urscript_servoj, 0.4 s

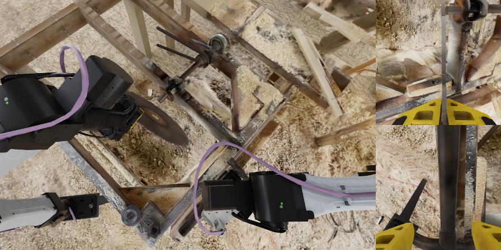R joints 86 87 79 -80 -4 -42, 6 -132 169, -7 5 -100, 78 62 -2, 53. L joints -54 94 107 -76 -2 -96, 223 101 275, 28 -33 -90, 61 -66 44, 2. Camera 55 6 722, 29 -8 -96, -10 -99 5
servoj([1.5081, 1.5153, 1.3853, -1.3912, -0.0675, -0.7303]) # right
rq_move(112) # right
servoj([-0.9418, 1.6484, 1.8617, -1.3307, -0.0297, -1.6693]) # left
rq_move(248) # left

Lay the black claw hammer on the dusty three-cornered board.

servoj([1.5216, 1.5507, 1.3145, -1.2699, -0.0664, -0.7131]) # right
rq_move(140) # right
servoj([-0.8817, 1.6218, 1.7256, -1.2955, -0.0166, -1.5969]) # left
rq_move(255) # left
